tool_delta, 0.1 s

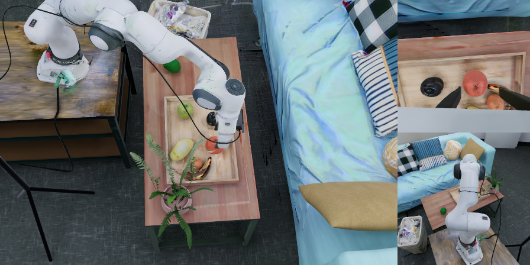R 84 1588 792, -13 99 -9, -2 -9 -100, 80. Camera 1685, 0 89 46, 100 0 0

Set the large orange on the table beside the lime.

R499497518501501500501
